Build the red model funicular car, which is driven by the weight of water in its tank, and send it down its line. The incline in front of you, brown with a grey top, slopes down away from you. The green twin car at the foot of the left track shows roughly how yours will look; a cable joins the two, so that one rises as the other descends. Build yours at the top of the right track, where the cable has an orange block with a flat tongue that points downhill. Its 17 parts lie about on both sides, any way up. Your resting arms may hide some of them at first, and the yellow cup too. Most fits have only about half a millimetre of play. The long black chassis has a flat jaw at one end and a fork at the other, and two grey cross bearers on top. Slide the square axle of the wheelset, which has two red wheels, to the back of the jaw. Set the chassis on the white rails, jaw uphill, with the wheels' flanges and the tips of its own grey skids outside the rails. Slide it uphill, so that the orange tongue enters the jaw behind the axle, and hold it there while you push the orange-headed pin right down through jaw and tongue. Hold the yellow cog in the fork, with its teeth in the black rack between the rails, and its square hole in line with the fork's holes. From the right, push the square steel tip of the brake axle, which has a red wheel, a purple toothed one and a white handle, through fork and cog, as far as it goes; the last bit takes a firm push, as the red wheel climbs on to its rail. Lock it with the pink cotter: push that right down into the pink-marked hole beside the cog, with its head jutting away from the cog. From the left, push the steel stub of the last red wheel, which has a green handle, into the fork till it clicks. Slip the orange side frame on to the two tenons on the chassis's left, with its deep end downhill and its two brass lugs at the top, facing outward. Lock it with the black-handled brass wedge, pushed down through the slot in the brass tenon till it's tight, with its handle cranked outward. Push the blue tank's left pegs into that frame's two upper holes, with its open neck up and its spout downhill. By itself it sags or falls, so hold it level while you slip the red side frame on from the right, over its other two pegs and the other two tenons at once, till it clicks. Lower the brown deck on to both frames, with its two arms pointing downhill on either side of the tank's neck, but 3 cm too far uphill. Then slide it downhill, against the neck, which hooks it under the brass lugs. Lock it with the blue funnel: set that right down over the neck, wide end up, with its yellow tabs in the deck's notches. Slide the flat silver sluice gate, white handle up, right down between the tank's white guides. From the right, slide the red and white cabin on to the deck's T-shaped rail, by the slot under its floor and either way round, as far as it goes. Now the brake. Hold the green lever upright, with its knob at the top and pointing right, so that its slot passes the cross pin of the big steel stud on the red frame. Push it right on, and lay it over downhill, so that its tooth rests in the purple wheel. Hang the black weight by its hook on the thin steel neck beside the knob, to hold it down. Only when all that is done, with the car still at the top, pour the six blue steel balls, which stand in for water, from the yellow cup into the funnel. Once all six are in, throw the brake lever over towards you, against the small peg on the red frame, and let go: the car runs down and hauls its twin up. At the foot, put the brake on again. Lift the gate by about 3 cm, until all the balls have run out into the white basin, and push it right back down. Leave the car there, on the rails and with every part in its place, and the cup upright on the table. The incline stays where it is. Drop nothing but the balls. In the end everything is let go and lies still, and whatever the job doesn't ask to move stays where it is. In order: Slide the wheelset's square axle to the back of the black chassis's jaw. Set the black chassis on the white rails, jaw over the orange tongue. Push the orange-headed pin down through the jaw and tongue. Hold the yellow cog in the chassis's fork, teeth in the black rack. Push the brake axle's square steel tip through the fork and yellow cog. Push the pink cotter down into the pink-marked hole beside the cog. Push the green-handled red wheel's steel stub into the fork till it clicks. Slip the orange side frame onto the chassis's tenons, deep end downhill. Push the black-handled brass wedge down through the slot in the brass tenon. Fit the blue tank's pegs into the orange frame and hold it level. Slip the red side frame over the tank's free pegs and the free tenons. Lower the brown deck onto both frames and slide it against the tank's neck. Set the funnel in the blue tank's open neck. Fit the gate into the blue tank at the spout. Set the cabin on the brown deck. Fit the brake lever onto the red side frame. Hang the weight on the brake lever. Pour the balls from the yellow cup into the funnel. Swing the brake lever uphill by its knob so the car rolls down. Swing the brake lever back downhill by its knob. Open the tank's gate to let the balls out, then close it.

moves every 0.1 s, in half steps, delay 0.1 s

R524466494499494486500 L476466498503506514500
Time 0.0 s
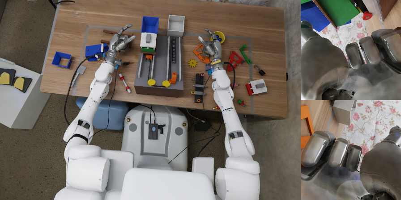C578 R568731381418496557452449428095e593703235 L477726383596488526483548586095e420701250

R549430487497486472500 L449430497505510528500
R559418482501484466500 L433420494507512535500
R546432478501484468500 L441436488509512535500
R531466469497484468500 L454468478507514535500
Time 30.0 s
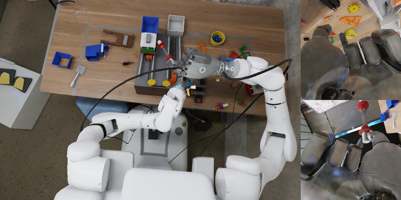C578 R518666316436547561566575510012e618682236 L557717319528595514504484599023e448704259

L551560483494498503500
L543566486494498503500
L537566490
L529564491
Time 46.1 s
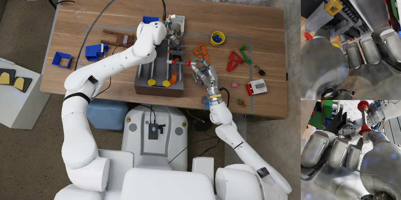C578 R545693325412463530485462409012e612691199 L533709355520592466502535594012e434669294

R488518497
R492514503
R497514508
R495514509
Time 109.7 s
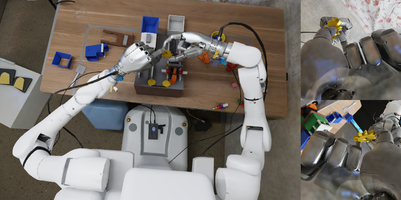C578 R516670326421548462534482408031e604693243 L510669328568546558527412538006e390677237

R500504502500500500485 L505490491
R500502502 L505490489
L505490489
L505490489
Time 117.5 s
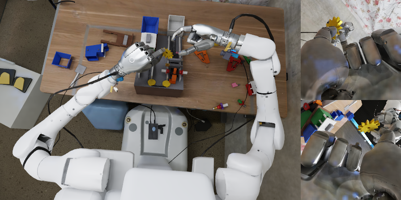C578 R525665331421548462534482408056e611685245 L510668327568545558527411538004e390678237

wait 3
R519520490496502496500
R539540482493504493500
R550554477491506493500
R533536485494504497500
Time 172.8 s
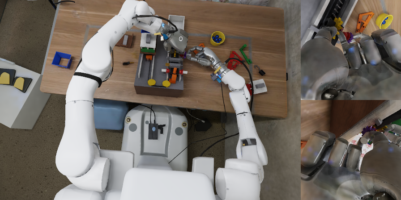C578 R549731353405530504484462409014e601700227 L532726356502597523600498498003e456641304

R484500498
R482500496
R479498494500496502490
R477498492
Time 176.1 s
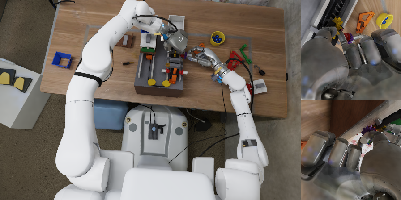C578 R549731353405530505484462409014e602700226 L532726355502597523600498498003e456641304

hold
R496500500
R494500501
R492502499
R492502499
R492502499
R492502499
R492502499
R492502497 L500498500
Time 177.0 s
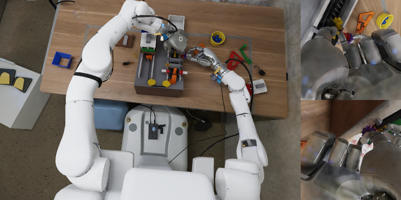C578 R549731353405530505483462409014e602700226 L532726355502597523600498498003e456641304

R492502497
R492502497
R491502495
R491504495
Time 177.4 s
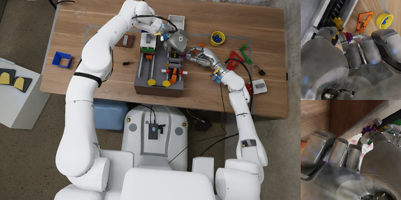C578 R548731353405530505483462409014e601701226 L532726356502597523600498498003e456641304

R491504495
R491504495
R491504495
R493504495
R493504495
R494502497
R494504497
R493504495
R493504495
R494502497
R494502497
R494504497
R494504497
R494504497
R492504497
R492506497
R492506497
R491506495
R491506495
R489508493
R489508491
R489506491
R489504491
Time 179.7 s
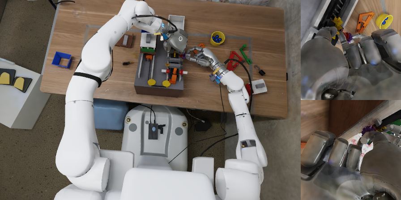C578 R548731353405530506483463409014e601701225 L531726356502597523600498498003e456641304

R489504491
R489502491
R489502491
R487502493
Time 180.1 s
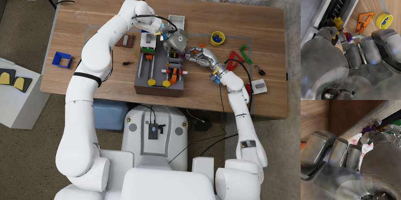C578 R547730353405530506482462409014e601701225 L531726356502597523600498498003e456641304

R489502495
R489502495
R487502495498496500490
R485502493498494502490
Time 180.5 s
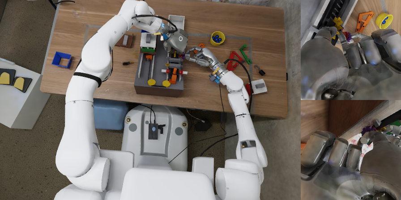C578 R547730353405530506483462409014e601701225 L532726355502597523600498498003e456641304

R487504491
R485504491
R485504491
R485504491
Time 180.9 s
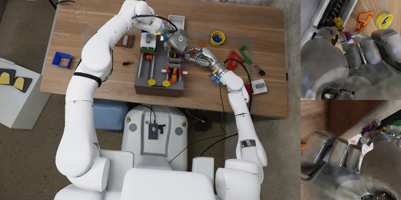C578 R547730353405529505483462409014e601701226 L532726355502597523600498498003e456641304

R485504491
R485504491
R485504491
R485504491
R485504491
R485504491
R485504491
R485504491
R485504491
R485504491
R485504491
R489504493
R493502495500498500490
R496502498
R500502500
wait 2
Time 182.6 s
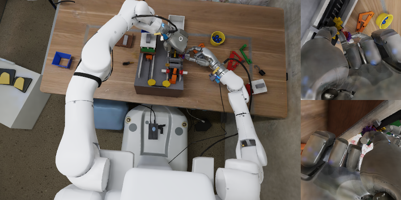C578 R547730353405529505484462409014e601701226 L532726355502597523600498498003e456641304

hold
hold
L500500502500500500518
L500500502500500500518
L500502500500500502511
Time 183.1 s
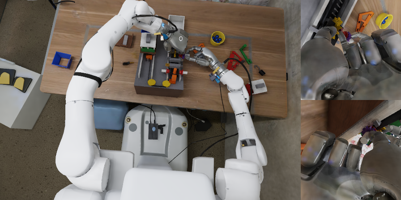C578 R547730353404529504484462409014e601701226 L532726355503597523600498498010e457641304

L492504503
L492502503
L492502503
L492502503
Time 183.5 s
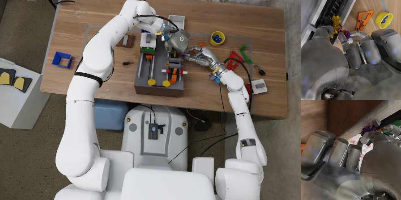C578 R547730353404529504484462409014e601701226 L533726355502597523600498498015e457641304

L492502503
L492502503
L492502503
L494500503
L496500502
L496500502
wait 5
R500500500500502500516
R500500500500502500516
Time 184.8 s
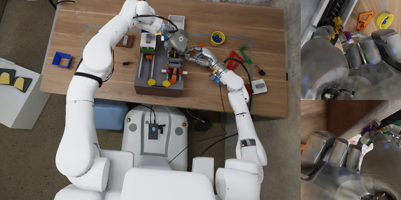C578 R547730353404529504484462409014e601701226 L532726355502597523600499498015e457641304

R500500500500502500513
R504494504
R505490506
R507490507
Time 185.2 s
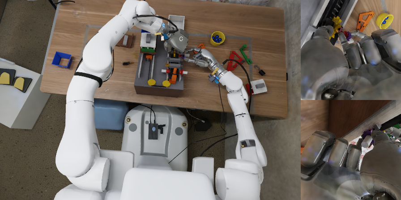C578 R546732352404529504484461409024e601701226 L532726355502597523600499498015e457641304

R507490507
R507490507
R507490507
R507490507
R505492508
R504494504
R502496502
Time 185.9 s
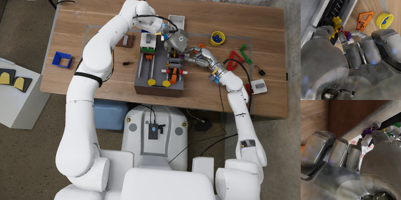C578 R546731352405529505484462409024e601701226 L532726355502597523600499498015e457641304

R502496502
hold
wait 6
R528492499 L500482496
R554484497 L499466492
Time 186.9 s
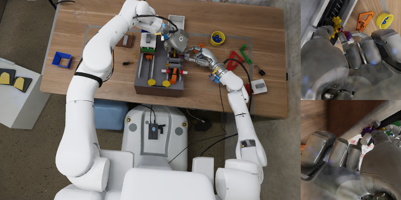C578 R547730352404529505484462409024e602700226 L532726355501597523600499498015e456641304

R570494491503496490500 L501452492
R565506482506490479500 L501452492
R562516476509488471500 L502470496
R560518474511486469500 L502488500
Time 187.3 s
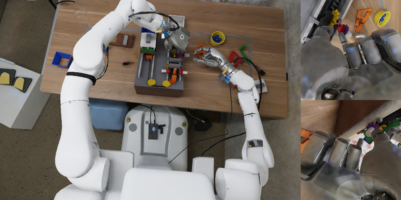C578 R558730349407538501485466407024e607697226 L532718354501597523600499498015e451638305

R560522472511486469506
R560522472511486469506
R560522472511486469506
R560522472511486469500
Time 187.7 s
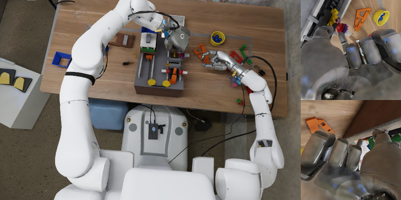C578 R570734344418557496489477403029e612691226 L532717354502597523600499498015e451637305

R560522472511486469500 Le498488500
R559520470511484467500 Le498488500
R559520470511484467505 L496500502
R560518472511486469505
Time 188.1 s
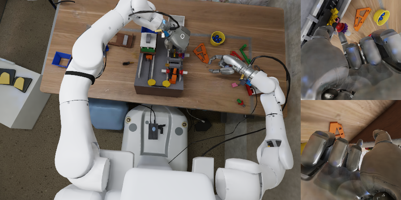C578 R581738338434574494496487401032e617686226 L532717353502597523600499498015e451636305

R558520472511486469505
R558520472511486469500
R557520470511486469500
R559520470511486469500
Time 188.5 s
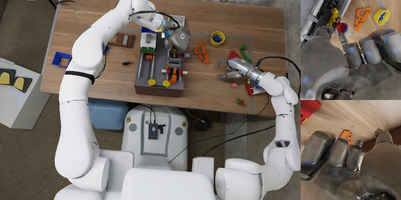C578 R592742332453588494504496400037e620681225 L532717353502597523600499498015e451636305

R559522468511486469505
R557522468511486469505
R557520468511486469500
R555518469511484469500
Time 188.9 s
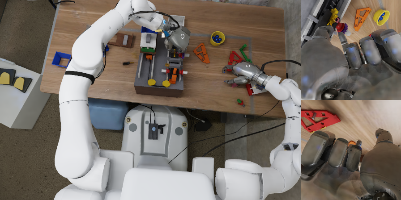C578 R604746326474597499514502401040e623677223 L532717353502597523600499498015e451636305

R532510481506490483500
R529510483505492485500
R534514481506492481500
R536512479506492481500 Le500488500
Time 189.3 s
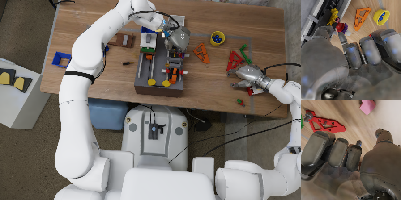C578 R611749322489599503522505403041e625674220 L532717353502597523600499498015e451635305

R519506486503494490500 Le500488500
R515506489503496490500 L496502502
R515506491503496490500
R517508488503496490500
